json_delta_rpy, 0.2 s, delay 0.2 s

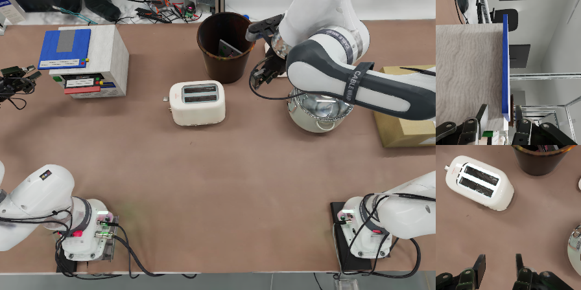R 362 -120 381, 6 19 -98, 52 -85 -13, 41. L 557 756 192, 61 -79 -1, 0 -1 100, 35. Camera -94 17 1061, 35 0 -94, -1 -100 -1

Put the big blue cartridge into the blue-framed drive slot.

{"right": {"grip": 0.47}, "left": {"grip": 0.41}}
